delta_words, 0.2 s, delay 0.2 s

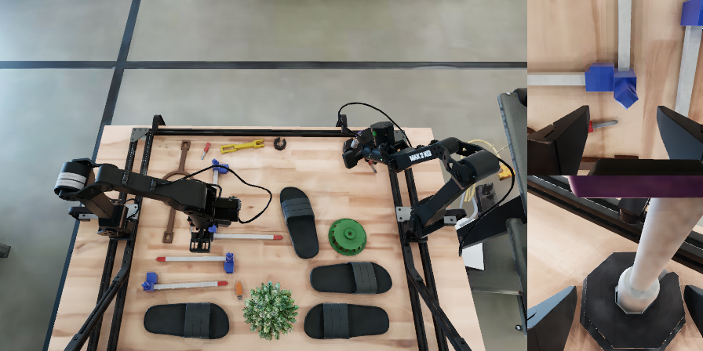R 324 1036 600, -34 72 60, 87 0 49, 72. L -168 959 283, -3 100 -1, -2 -1 -100, 46. Camera 1054, 0 90 43, 100 0 0

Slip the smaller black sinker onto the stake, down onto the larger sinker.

R right 2 up 42 away 1 cw 1 close 7 L right 0 tipaway 0 close 1
